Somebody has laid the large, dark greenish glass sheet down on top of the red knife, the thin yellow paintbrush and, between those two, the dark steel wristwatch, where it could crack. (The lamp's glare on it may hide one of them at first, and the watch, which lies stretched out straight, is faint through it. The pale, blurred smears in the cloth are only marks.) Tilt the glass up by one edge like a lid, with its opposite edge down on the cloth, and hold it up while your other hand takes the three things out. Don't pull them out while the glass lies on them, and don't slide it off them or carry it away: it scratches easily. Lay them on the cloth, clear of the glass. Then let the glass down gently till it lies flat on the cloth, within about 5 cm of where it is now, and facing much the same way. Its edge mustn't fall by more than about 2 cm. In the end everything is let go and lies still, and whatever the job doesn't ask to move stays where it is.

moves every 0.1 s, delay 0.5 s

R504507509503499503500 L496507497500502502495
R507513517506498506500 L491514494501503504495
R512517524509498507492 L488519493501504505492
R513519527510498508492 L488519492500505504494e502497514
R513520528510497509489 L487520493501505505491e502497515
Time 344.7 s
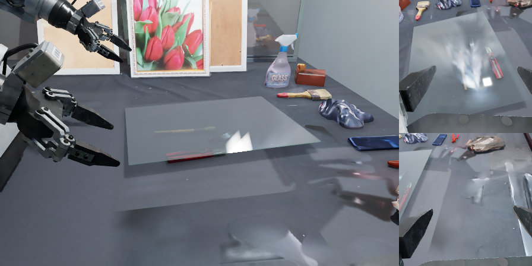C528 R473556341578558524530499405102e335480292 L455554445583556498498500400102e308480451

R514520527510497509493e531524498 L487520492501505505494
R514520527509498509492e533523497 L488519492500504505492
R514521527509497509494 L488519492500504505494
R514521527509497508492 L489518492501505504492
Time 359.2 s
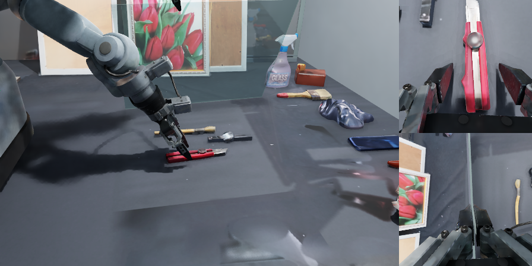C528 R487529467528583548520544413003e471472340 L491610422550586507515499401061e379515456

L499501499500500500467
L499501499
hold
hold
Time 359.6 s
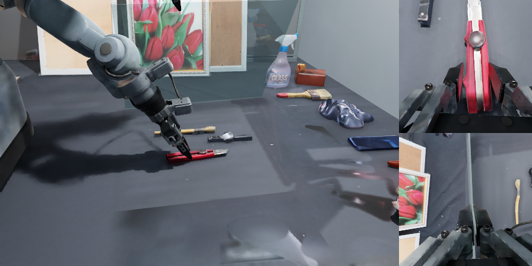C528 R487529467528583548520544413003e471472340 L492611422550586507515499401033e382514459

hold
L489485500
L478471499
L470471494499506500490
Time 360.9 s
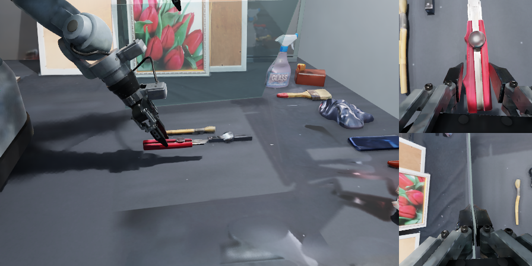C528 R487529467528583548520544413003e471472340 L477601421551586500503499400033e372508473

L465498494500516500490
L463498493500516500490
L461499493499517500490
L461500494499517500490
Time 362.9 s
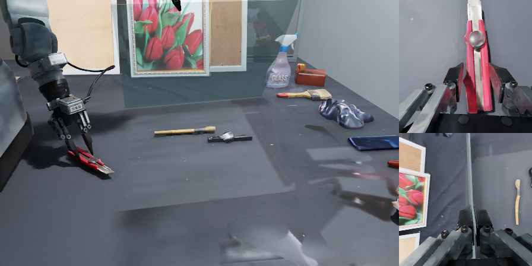C528 R487529467528583548520544413003e471472340 L426609417537586465432499427033e366485502

L500499498499500500507
L500499498
hold
hold
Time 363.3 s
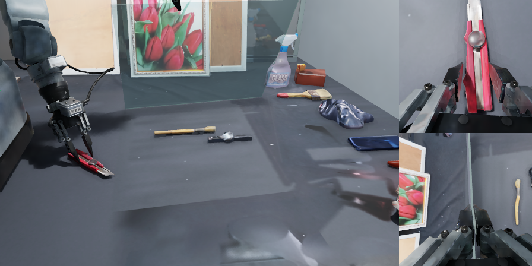C528 R487529467528583548520544413003e471472340 L426611417537586465432500427034e366485501

hold
hold
hold
L503482501
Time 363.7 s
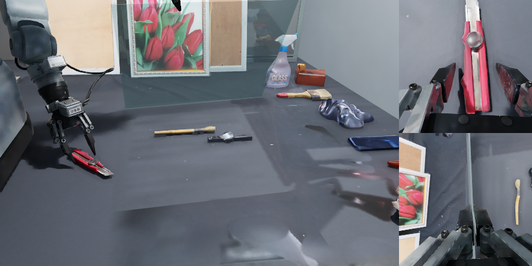C528 R487529467528583548520544413003e471472340 L426610416536586465432499427054e366485502

L507465502
L519464505499495496500
L527472507497491493500
L528487512497487492500
L530497516497485492500
L530503516497485492500
L531503519497485492500
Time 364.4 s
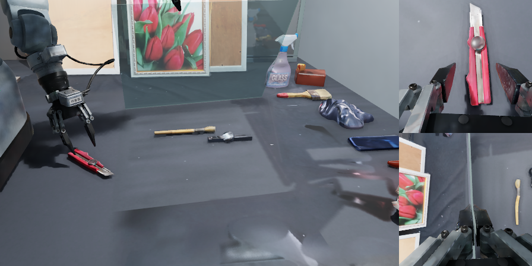C528 R487529467528583548520544413003e471472340 L426605418536587465432499427054e366481504

L531503519497485492500
L531504519497485492500e489516484
L531504518497485492500e489518482
L530504520497485492500
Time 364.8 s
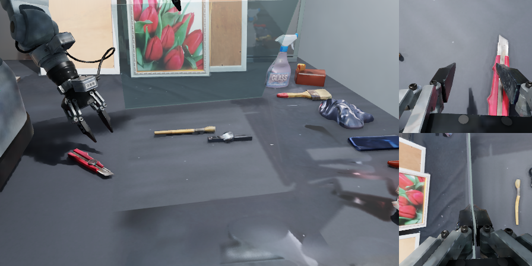C528 R487529467528583548520544413003e471472340 L440597423553579470448502415054e363481504

L531503520497485492500
L532504518497484492500
L533504515498486495500
L534503513499488497500
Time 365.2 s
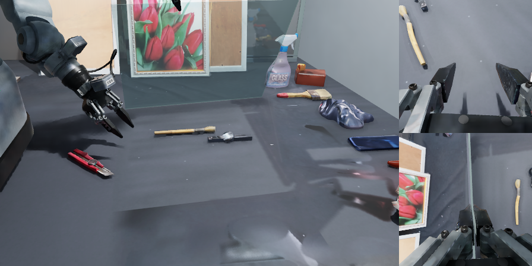C528 R487529467528583548520544413003e471472340 L453598429568570478467502406054e360486499

L538500513500490497500
L538500509500491499500e510518479
L538501508501491500500e512518478
L538499507500491499500
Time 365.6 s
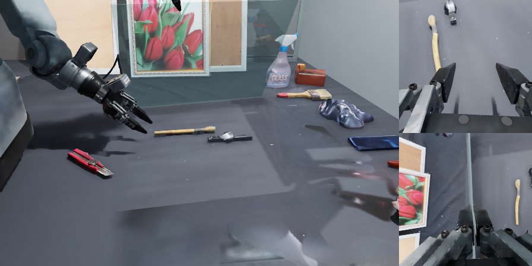C528 R487529467528583548520544413003e471472340 L465599436578562491488500401054e360493492

L524499505500495499500
L520500506501496500500
L520502505501495500500
L524498503500495499500
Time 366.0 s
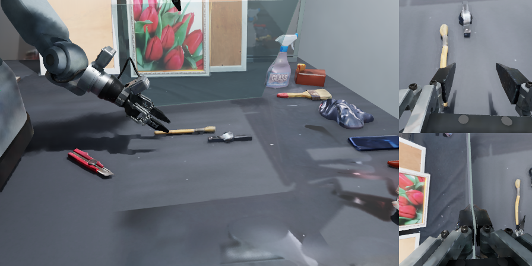C528 R487529467528583548520544413003e471472340 L479599440580560501502499400054e363500484

L516499503500496500500
L513500504501497500500
L512500502500498500500
L511500502500498500500
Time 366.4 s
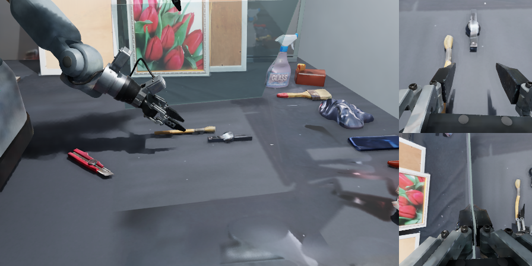C528 R487529467528583548520544413003e471472340 L489600441580560508510500401054e368504479

L510500502500498500500
L509500501500498500500
L509499503501498500500
L509499502501498500500
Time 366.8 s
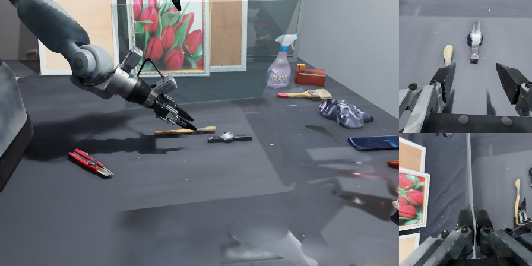C528 R487529467528583548520544413003e471472340 L494600442579560511515499401054e371507475

L508500501e502504492
L505500501
hold
L498502500
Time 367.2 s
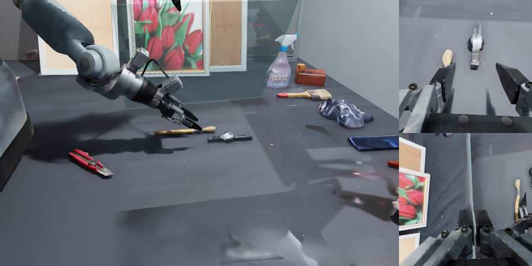C528 R487529467528583548520544413003e471472340 L498600443579560513517499402054e374508473

hold
hold
hold
hold
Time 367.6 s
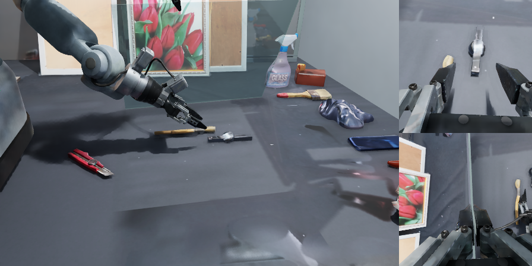C528 R487529467528583548520544413003e471472340 L501599443579559515519500402054e375509471

L506508500500499500500
L511516500500498500500
L516516501
L515513504500498500500
L513511504
L508505503
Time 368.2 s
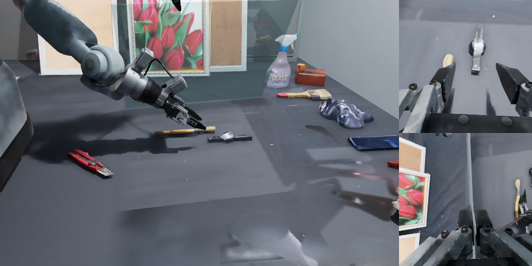C528 R487529467528583548520544413003e471472340 L500600443579560515519500402054e375509471

L507503503
L508503503
L510503502
L509503503
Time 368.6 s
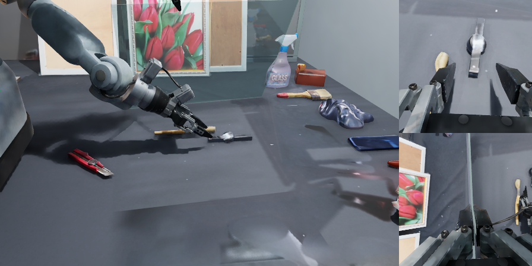C528 R487529467528583548520544413003e471472340 L505607443578560517521499402054e380511466

L508503503
L508503503
L506501502
L504499501500500499460
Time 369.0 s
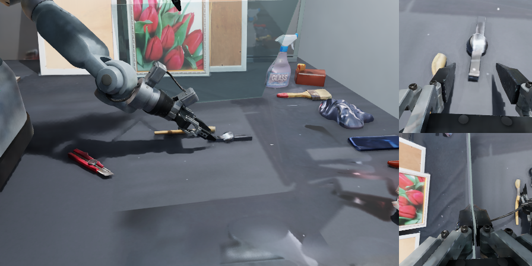C528 R487529467528583548520544413003e471472340 L507609443578560517521500402054e383512464

L503499501500500499460
L503499501500500499460
L503499500500500500474
L502499500500500500484
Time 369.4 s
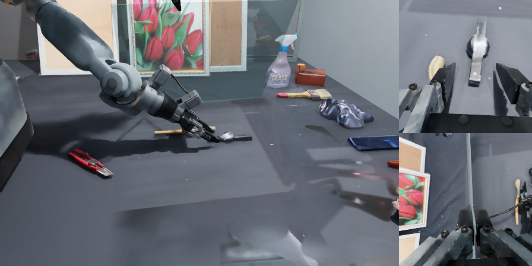C528 R487529467528583548520544413003e471472340 L509610444578560517521500402054e385512463

L502498500500500500485
L501499500500500499485
hold
hold
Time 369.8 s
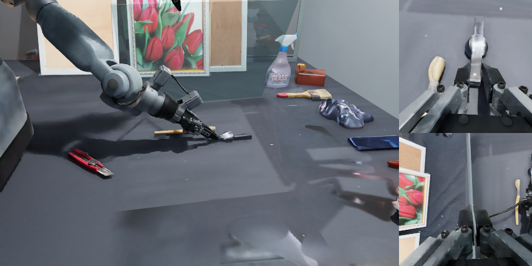C528 R487529467528583548520544413003e471472340 L510611445578560517521499402016e386512462

hold
hold
L490485500
L479471500
